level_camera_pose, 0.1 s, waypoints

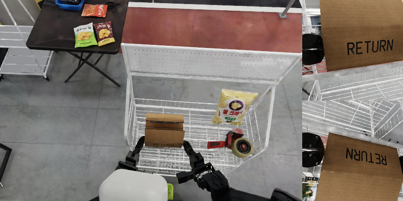R 179 1149 352, -32 44 84, -16 -90 41, 0. L -40 1147 376, 36 29 89, -11 96 -26, 0. Camera 1218, 0 88 47, 100 0 0
R545787338468544584484410541000 L490787344536529589489596474000

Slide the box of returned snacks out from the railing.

R552787337468544584485410541000 L498786342542530586487595473000
